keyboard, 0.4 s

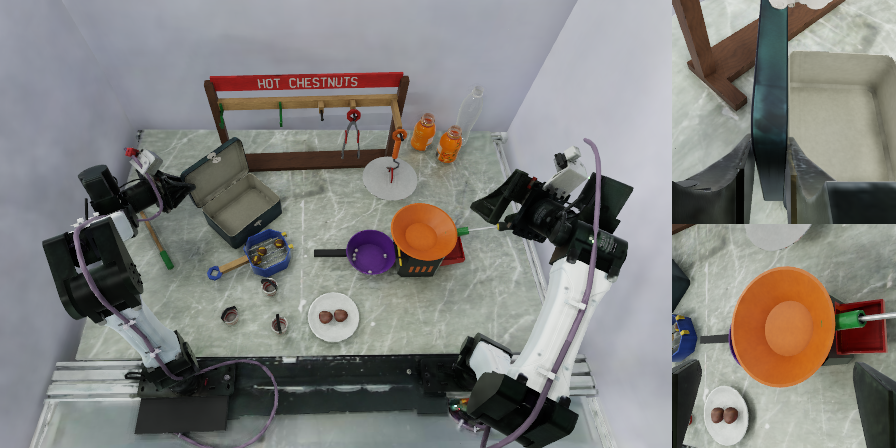R 329 647 429, -29 52 81, 88 48 0, 88. L -335 798 593, 68 14 72, 73 -5 -68, 16. Camera 953, 3 85 52, 100 -3 0

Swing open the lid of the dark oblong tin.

R> d12 r3 e2 L> a3 w4 l1 x16
